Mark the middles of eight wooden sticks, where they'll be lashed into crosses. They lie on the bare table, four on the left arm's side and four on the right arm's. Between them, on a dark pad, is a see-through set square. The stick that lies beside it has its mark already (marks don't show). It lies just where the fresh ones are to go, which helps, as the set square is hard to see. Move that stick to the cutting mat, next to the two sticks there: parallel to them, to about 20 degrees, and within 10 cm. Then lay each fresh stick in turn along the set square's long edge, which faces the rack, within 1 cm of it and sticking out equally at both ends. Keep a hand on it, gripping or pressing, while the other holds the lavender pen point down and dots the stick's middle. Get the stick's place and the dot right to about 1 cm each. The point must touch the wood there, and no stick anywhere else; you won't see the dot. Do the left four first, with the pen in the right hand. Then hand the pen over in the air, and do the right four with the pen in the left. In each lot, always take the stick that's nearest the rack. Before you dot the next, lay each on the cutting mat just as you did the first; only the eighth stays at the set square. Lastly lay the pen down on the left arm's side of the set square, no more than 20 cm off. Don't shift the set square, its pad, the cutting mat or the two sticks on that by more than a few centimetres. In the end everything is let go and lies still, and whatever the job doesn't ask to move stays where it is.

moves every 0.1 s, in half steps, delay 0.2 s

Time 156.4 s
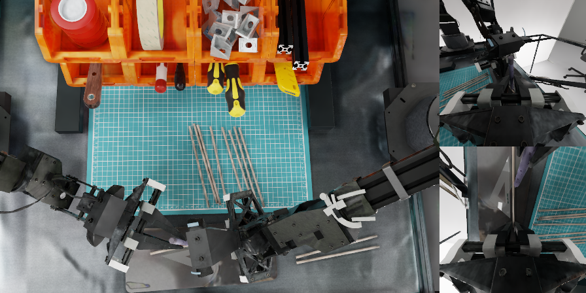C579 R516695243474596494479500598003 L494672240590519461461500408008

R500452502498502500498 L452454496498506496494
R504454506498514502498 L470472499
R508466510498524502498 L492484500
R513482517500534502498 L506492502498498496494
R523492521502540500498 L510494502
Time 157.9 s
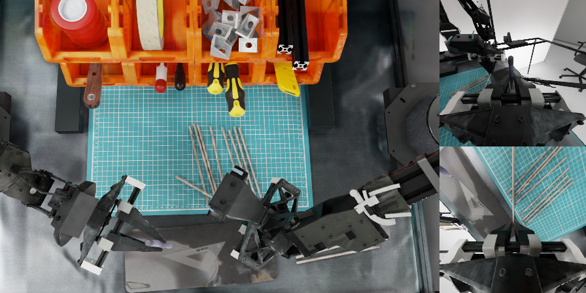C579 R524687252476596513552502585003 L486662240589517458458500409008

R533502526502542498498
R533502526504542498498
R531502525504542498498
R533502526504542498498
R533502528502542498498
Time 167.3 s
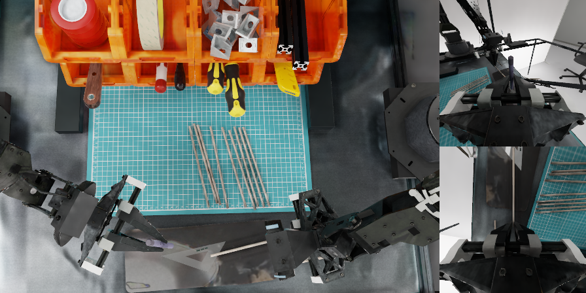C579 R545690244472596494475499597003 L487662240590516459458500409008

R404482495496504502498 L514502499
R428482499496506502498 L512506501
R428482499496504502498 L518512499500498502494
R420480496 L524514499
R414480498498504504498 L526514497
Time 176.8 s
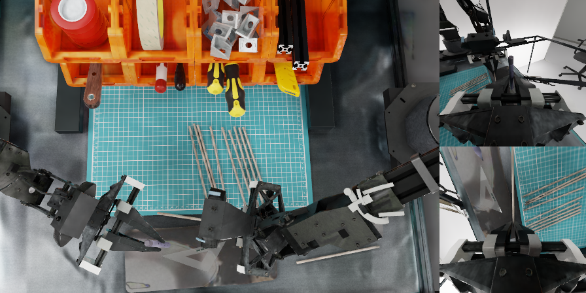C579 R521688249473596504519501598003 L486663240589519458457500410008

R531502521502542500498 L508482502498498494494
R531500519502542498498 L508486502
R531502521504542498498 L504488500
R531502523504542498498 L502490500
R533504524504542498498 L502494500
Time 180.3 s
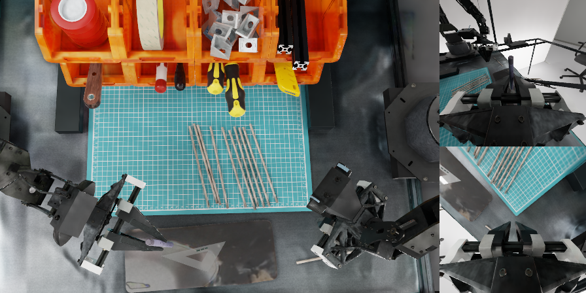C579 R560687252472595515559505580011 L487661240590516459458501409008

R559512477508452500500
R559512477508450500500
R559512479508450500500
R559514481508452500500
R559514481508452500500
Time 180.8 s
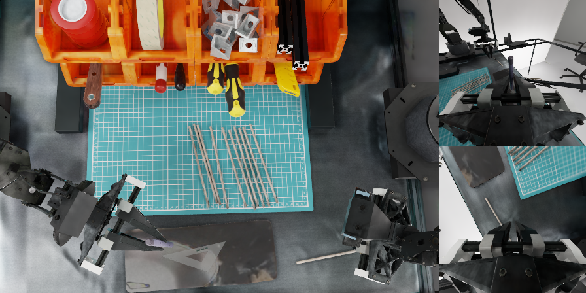C579 R571687245467594505527504596011 L487661240590516459458501409008

R557514481506454500500
R539512490506468500500
R532514494508472500500
R530516495508474500500
R530516495508474500500
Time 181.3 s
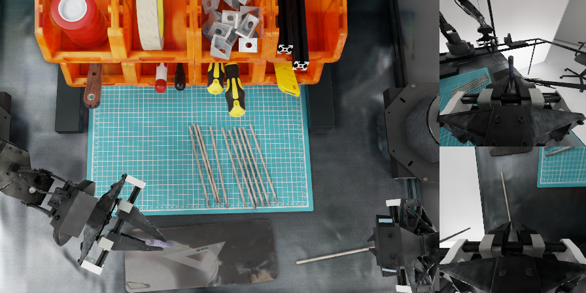C579 R582687239465594495496504600011 L487661240590516459458501409008

R522524499508482500500
R514528505506490500500
R510532508508494498500
R508532510508494498500
R508528510508496498500
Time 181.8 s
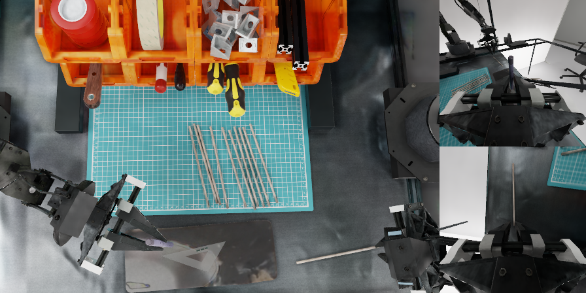C579 R586688237465593490483504599011 L487661240590516459458501409008

R507528512508498498500
R505532512508498498500
R505530512508498498500
R505524512508498498500
R505518514508498498500
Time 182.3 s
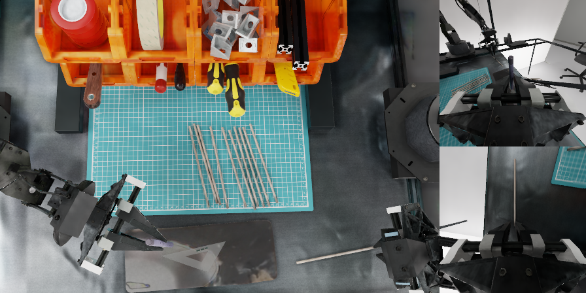C579 R586691237465593489482504598011 L487661240590516459458501409008

R505518514510498498500
R503518514510500500500
R503516512508500500500
R504512510506500500500
R504506506
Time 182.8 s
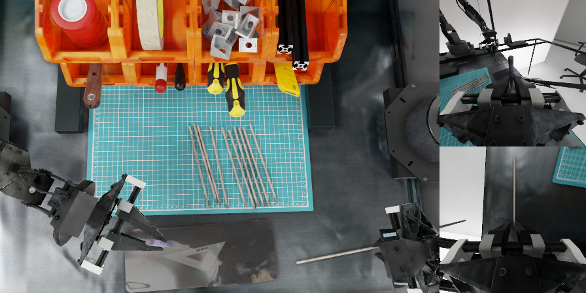C579 R586692237465593490481503598011 L487661240590516459458501409008

R502504504
hold
hold
hold
hold
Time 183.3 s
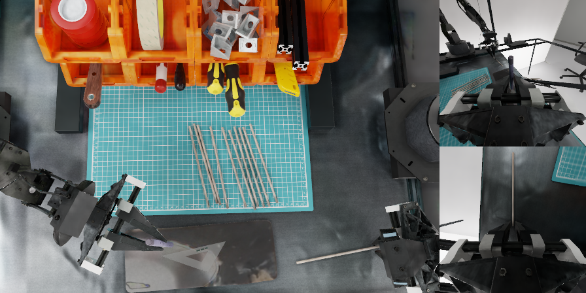C579 R587694238465593492481501598011 L487661240590516459458501409008

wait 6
R500504500
R500510498
R500512500
R502510500
R502508500
R500506500
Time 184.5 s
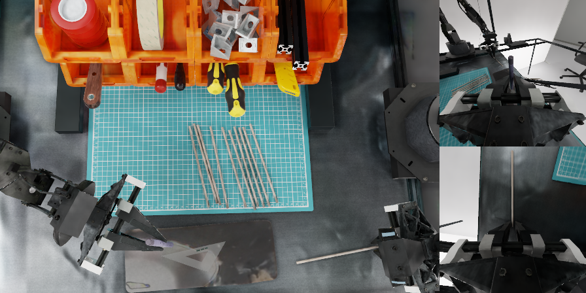C579 R587695238465593493482501598011 L487661240590516459458501409008

R500504500
R500504500
R500504500500498498490
R500504502500498498490
R500502500
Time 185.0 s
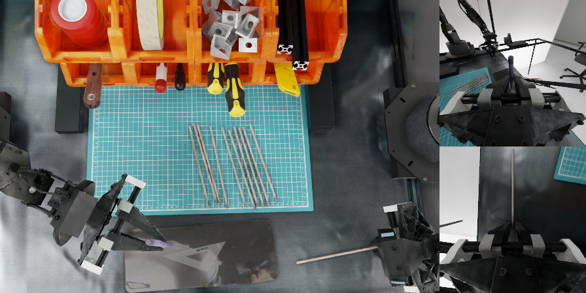C579 R587696238465593493481501598011 L487661240590516459458501409008

hold
R502490502
R502476502
R486462501
R468454498
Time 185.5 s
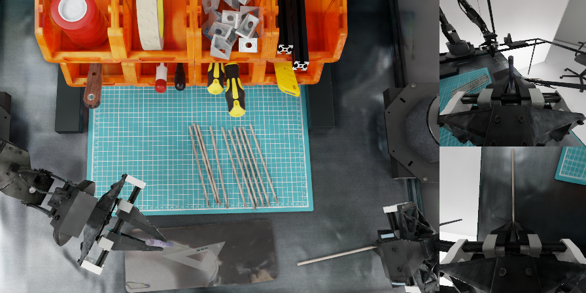C579 R587695238466594492480501598003 L487661240590516459458501409008

R440464499
R420476496496506498498
R418486496496506498498
R416490496496504498498
R414490496
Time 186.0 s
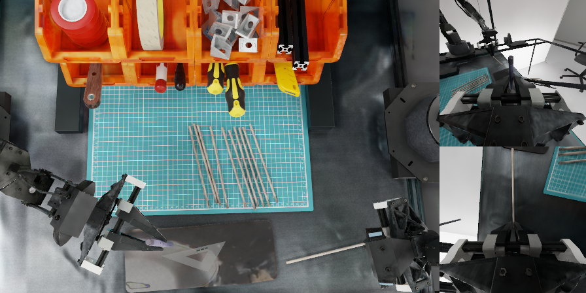C579 R581690240467594494478499598003 L487661240590516459458501409008

R408490496
R434492495
R434490495496504500498
R424490494
R406488500496504498498
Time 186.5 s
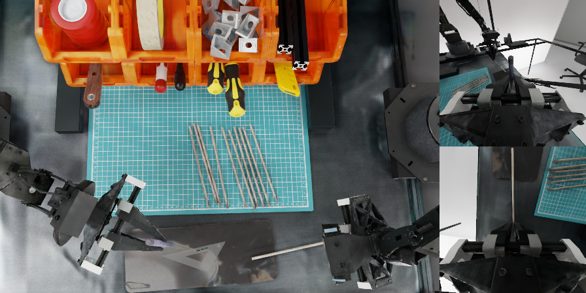C579 R564690241469595494479499598003 L487661240590516459458501409008

R432490501
R430488499
R422488496
R406486500496502500498 L500502502
R428486503
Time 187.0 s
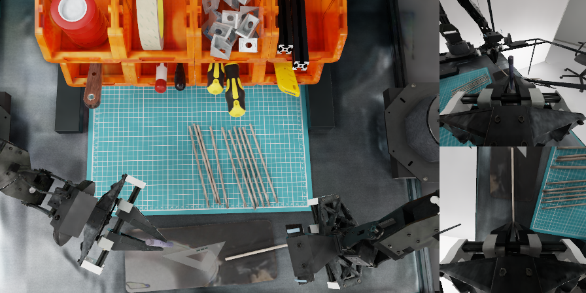C579 R552690241471596495479499598003 L487661240590516459458501409008

R430486503 L506500500
R420486498498502502498 L510502498
R404482499 L514504499
R428482503 L510506500
R428482503496502502498 L520510503500496502494
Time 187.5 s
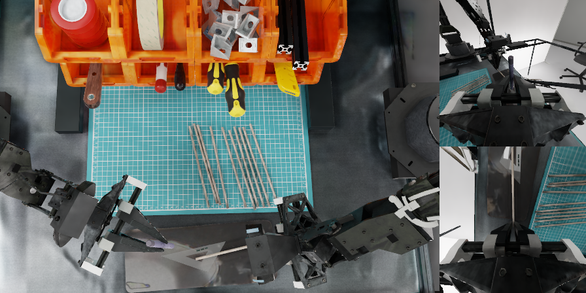C579 R536690242473596495478499597003 L487661240589516458458501409008

R420484500 L528512503
R414484504 L530514503
R426492506496504502498 L530514505500496502494
R440500503 L528514503
R458496500496502504498 L520510503
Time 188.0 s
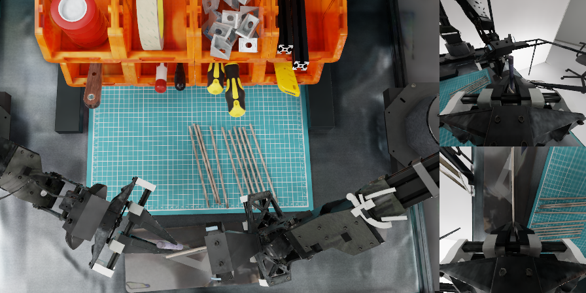C579 R523690243475597495477499597003 L491661239590516459458501409008

R472496499496502506498 L512510505
R478500499496502506498 L508512504
R478496499496502506498 L506518504
R480490499496502506498 L506522504
R480484499496502506498 L506522502
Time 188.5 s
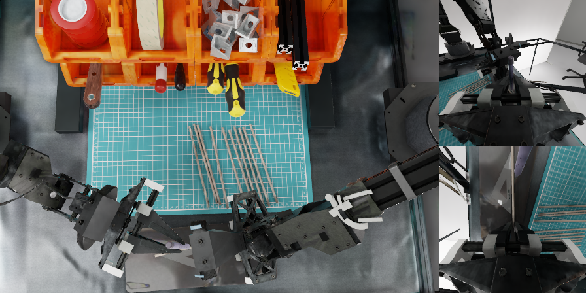C579 R518694243476597495478499598003 L494663239590517460459501409008

R480482499496502506498 L504522502
R482482501498502506498 L504514502
R482484501498502506498 L504514504
R484484499496502506498 L504518504
R488486499 L504516504
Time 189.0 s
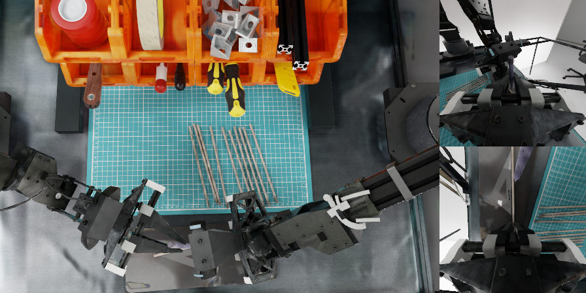C579 R518694243476597495478500598003 L494666239590517460459501409008

R492488498 L504510504
R496490498 L504506504
R498490498 L504504504
R498492498 L504504504
R498494498 L502504502
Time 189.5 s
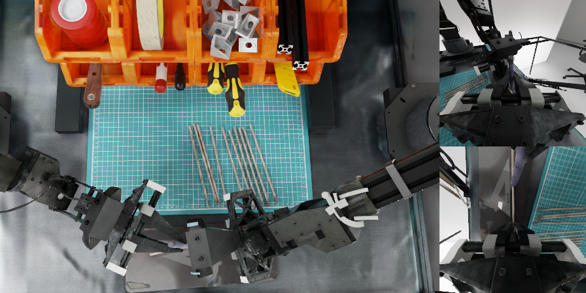C579 R516693243474596494479500598003 L494668239590517460459501409008

L502504502
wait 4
R500504500500502500498 L500504500
R500510500500504500498 L498510500
R500514500 L498512500
R502518502 L500512500
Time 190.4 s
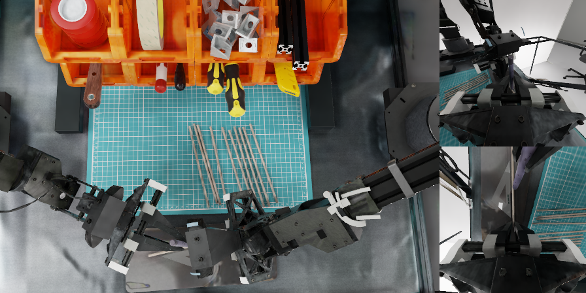C579 R515692243473596493479501598003 L495669240590517460460501409008

R504522502 L500510500
R506524502 L500512500
R508524504 L498506498
R510524504504502494498 L498504498
R510524504504502494498
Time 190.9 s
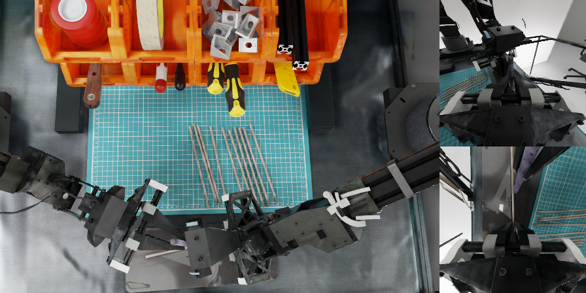C579 R514692243471595493480502598003 L495672240590517461460501408008

R510522504504500494498
R510522502 L498500496
R510522502 L498500496
R508516500 L498500496
R504508500
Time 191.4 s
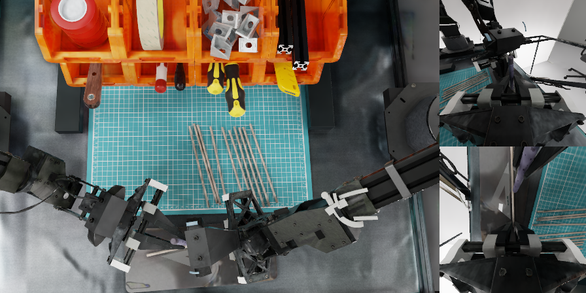C579 R515694243472596494480501598003 L495672240590517461460501408008

R502504500
hold
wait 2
L500506500498498500494
L500510498496498500494
L500510498
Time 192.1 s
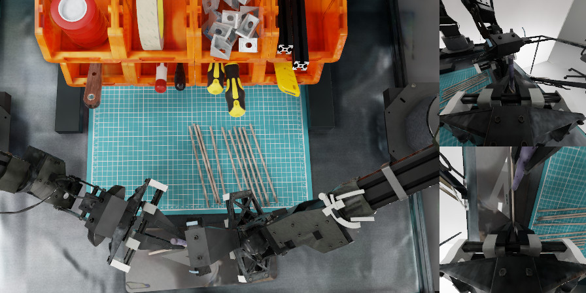C579 R515695243474596495481500598003 L495672240590517461460501408008

L500510500
L502508500
L502508500
L500506502
L500504502
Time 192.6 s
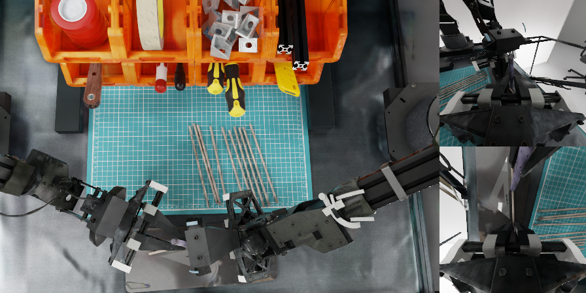C579 R515695243474596495480500598003 L495674240591516461460499408008

L500502504
L500502504
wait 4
L494482500
L488462499
L480442497504502504494
L472436493508504506494
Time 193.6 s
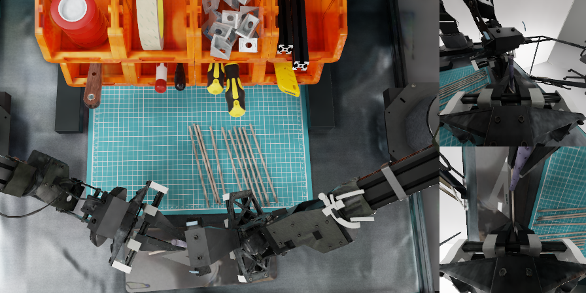C579 R515695244474596495480500598003 L495674240591516461461499408008

R500500500500500500514 L470462491515508513494
R500500498498500500510 L469492489523512519494
R502500500500500500506 L468512490529514525494
L467514488531516527494
R500490500 L467514486533516528494
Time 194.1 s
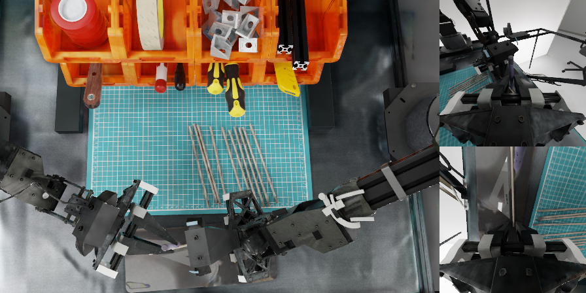C579 R515695243474596495480500598013 L490667239587529460457504410008

R500480500 L471508487533516528494
R500454500 L473506485531516525494
R500426500 L473506487531516525494
R504414502 L473506487531516525494
R512420505 L473504485529516525494
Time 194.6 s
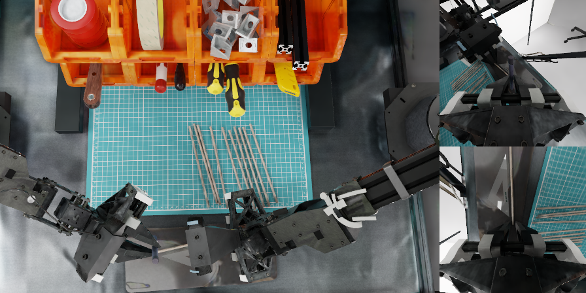C579 R516693244476597496481499598013 L483673237572558462445515418008

R520426507498500504518 L475504485529514525494
R527432513498500502518 L477502487533516522494
R531440513498500500510 L476504489539522520494
R531446515 L476506489535520522494
R524462511 L476510491533518524494
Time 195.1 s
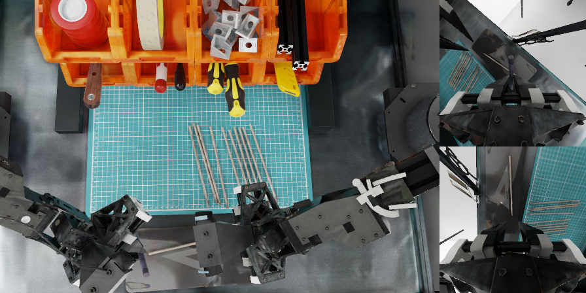C579 R519678246474596495481500598030 L476677235553580471432519429008

R516478509 L474512491533520526494
R510490504 L474512491533520526494
R506494504 L475512489533520526494
R506496504 L475512489533520524494
R506496502 L475510489533520524494
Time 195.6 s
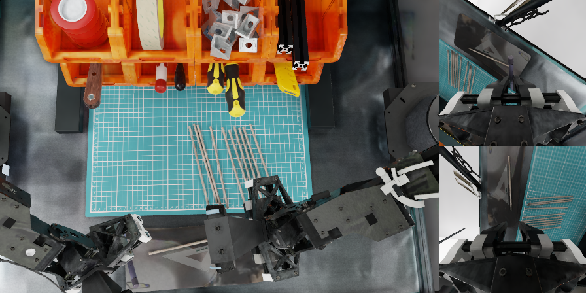C579 R523672247474596494481501598030 L470680234532594487419520445008

R504494502 L476510491533522524494
R502496502 L476508491531522523494
L476508493531522523494
L476508493531522523494
L478508491531524523494
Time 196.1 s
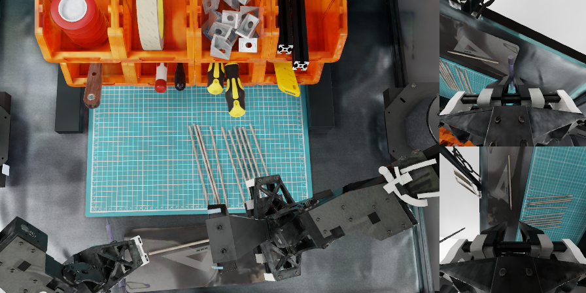C579 R523671247474596494481501598030 L463685232513599508408515463008

L478506491531524523494
L478504491529522521494
L480504493527520519494
L488508495518514511494
L494510496510510506494
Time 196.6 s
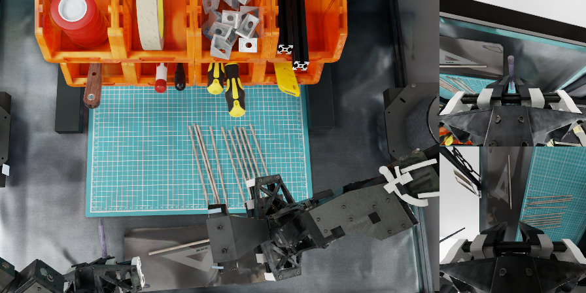C579 R523671247474596494481501598030 L458688231497596529402503481008

L500522498504506502494
L504530498
L504526496
L502518500
L500508500
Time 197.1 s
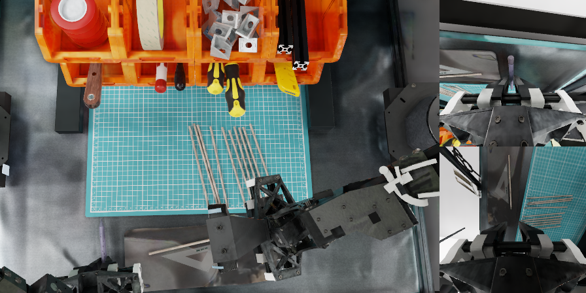C579 R523671247474596494481501598030 L457693231495594535401499487008

L498502502
L498500502504500500514
L498498502502500500513
L498496502502500498511
L500496502
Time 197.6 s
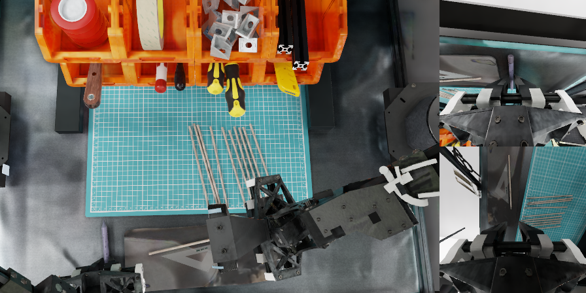C579 R523671247474596494481501598030 L457696230495594535401499487009

L500480502
L500464502
L494436506
L494414504
L492412504
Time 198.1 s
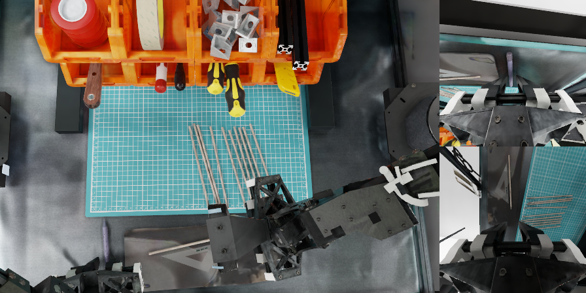C579 R523671247474596494481501598030 L456694231494593537401499487020

L484428509
L477442513
L477454513
L479462513
L483468511
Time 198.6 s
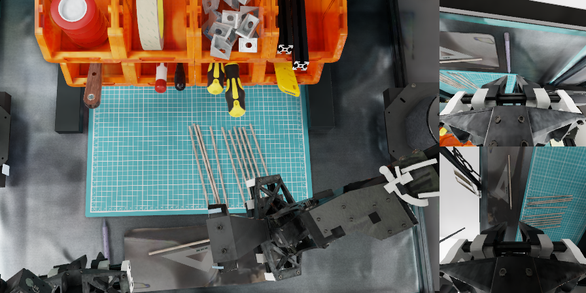C579 R523671247474596494481501598030 L454682233495593536401500486020

L486472507
L488476507
L488478505
L488478507
L488478507
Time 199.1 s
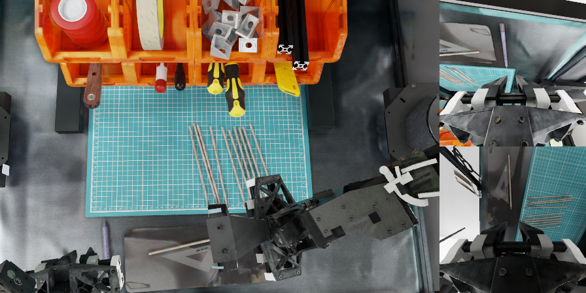C579 R523671247474596494481501598030 L451677236495593536401500486020

L490482504
L492486502
L494490500
L496492500
L496490500
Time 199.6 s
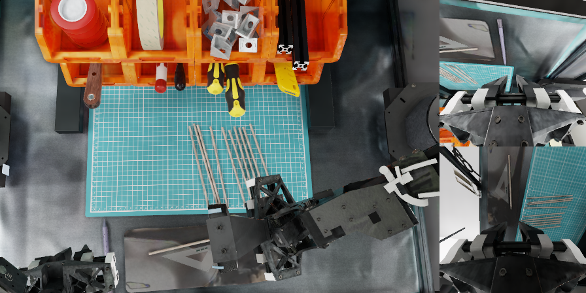C579 R523671247474596494481501598030 L449675237495593536401500486020

L496490500
L498494500
hold
hold
hold
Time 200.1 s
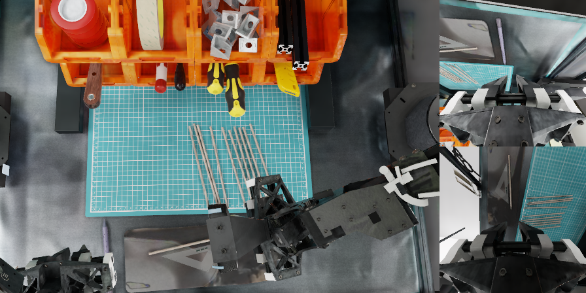C579 R523671247474596494481501598030 L449674237495593536401500487020

hold
hold
hold
hold
hold
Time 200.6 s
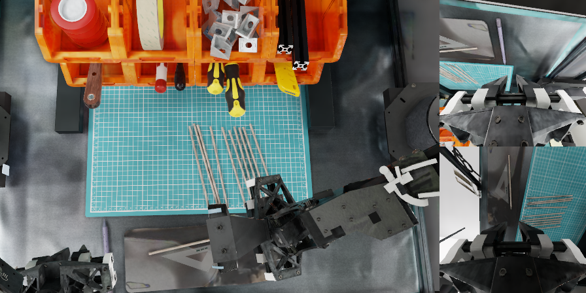C579 R523671247474596494481501598030 L449674237495593536401500487020

hold
hold
hold
hold
hold
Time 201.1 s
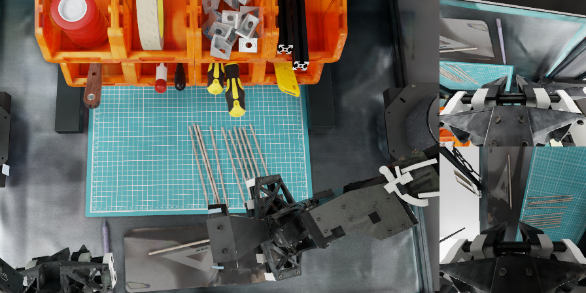C579 R523671247474596494481501598030 L449673237495593536401500487020

done
